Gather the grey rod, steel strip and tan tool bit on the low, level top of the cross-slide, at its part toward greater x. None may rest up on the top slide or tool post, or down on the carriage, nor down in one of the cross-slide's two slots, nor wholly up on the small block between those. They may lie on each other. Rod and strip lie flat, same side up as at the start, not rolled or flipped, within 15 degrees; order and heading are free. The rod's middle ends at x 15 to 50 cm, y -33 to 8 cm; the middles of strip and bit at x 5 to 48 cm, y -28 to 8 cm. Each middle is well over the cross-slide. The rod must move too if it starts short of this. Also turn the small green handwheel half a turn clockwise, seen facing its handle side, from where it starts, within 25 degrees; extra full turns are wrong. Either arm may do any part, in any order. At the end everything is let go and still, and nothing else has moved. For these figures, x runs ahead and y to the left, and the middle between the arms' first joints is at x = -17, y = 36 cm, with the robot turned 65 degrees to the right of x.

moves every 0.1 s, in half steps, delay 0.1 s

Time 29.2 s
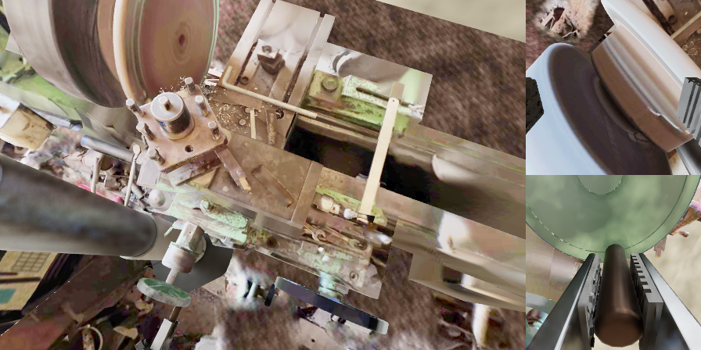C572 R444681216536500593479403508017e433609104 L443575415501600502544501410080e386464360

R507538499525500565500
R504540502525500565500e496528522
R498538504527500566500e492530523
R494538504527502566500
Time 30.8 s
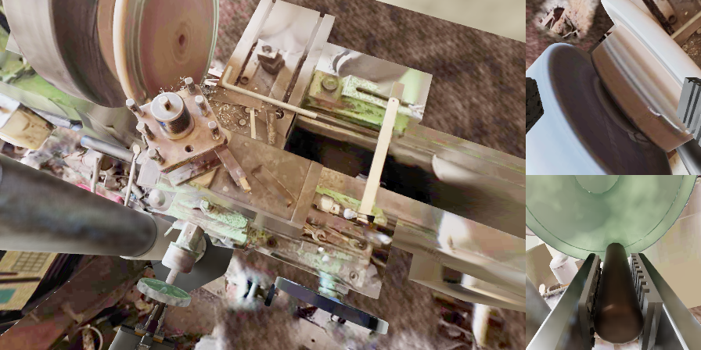C572 R429701222538499593586538466017e430627121 L443575415501600502544501410080e386464360

R466484515526498563500
R469482514524498562500
R478484510516500545500e492496494
R484488506511500527500e487496494
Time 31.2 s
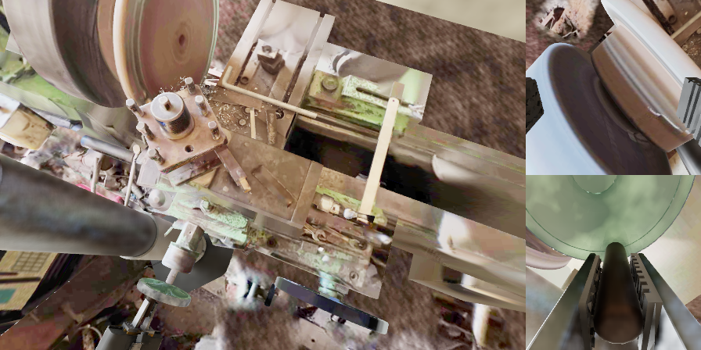C572 R423698224538499593559577476017e430627122 L443575415501600502544501410080e386464360

R493494501506500511500
hold
hold
hold
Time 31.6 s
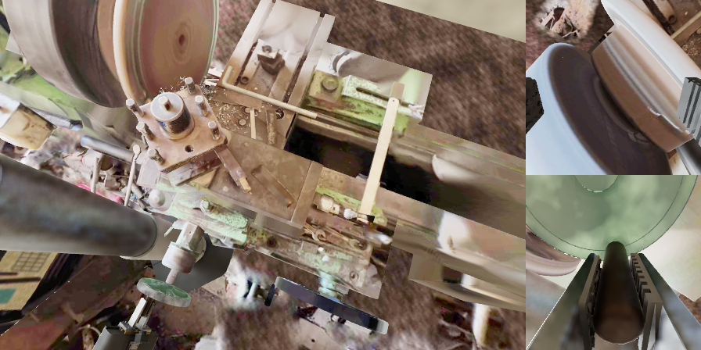C572 R422697225538499593552583479017e429627121 L443575415501600502544501410080e386464360

R500500500500500500528
R500500500500500500528
R500500500500500500515
hold
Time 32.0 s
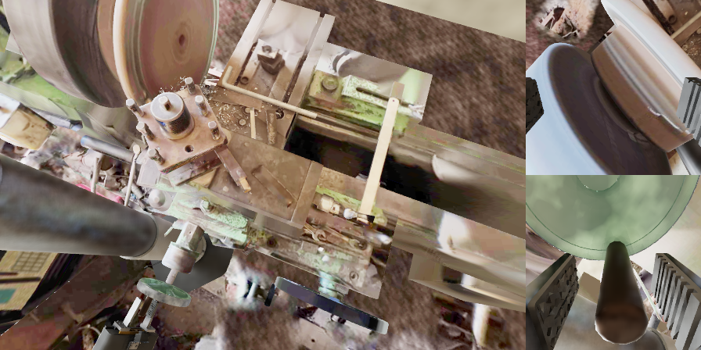C572 R422697225537499593552583480044e429627121 L443575415501600502544501410080e386464360

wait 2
R495500491
R492500483
R486500465
R482500449
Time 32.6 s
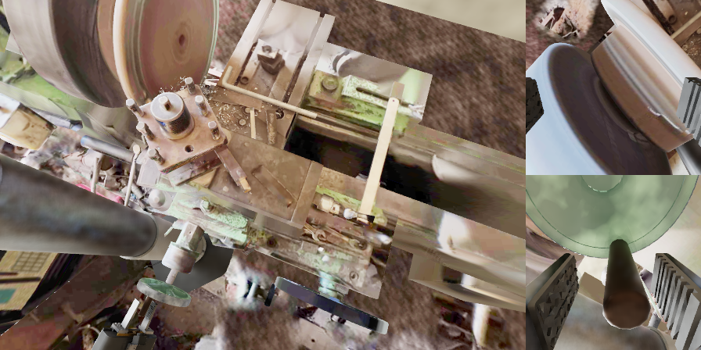C572 R421696223538498593553583480044e429627121 L443575415501600502544501410080e386464360

R478502443
R476502442
R482502458
R487502472
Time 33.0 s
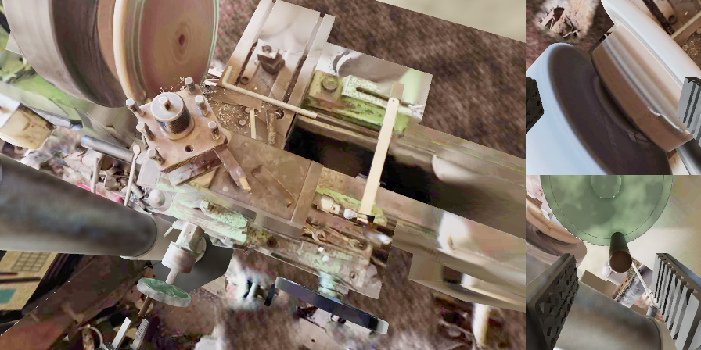C572 R417696212538498593553582480044e427625118 L443575415501600502544501410080e386464360

R493502486
R498502495
hold
hold
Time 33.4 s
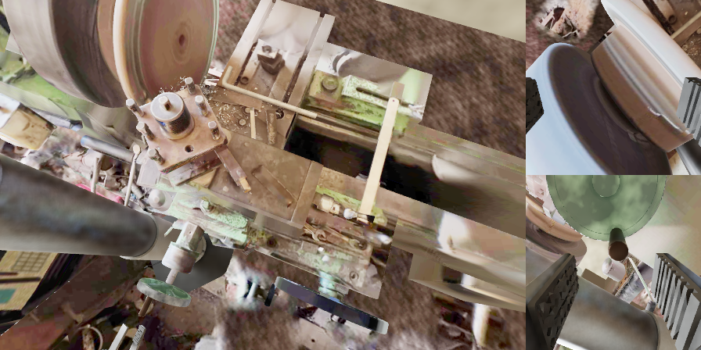C572 R415697210538499593553582480044e426624117 L443575415501600502544501410080e386464360

hold
hold
hold
hold
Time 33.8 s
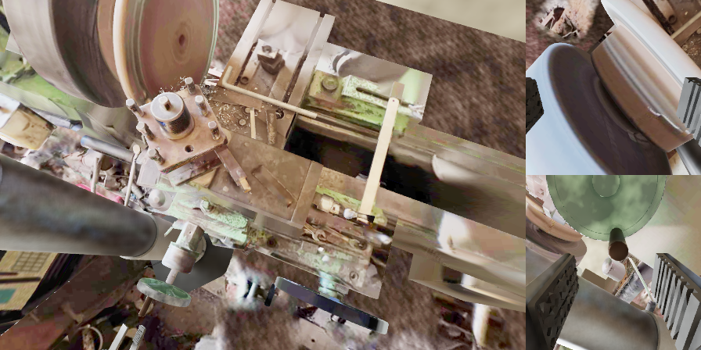C572 R415697210538499593553582480044e426624117 L443575415501600502544501410080e386464360

hold
hold
hold
hold
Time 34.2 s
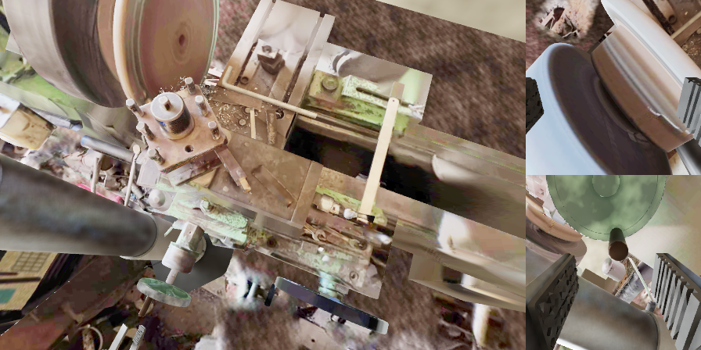C572 R415697210538499593553582480044e426624117 L443575415501600502544501410080e386464360

hold
hold
hold
hold
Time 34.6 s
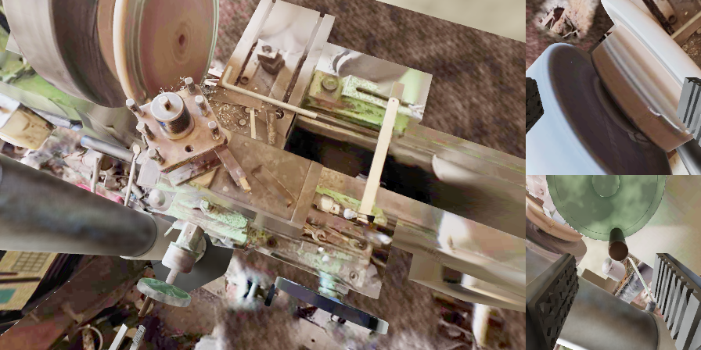C572 R415697209538499593553582480044e426624117 L443575415501600502544501410080e386464360

done
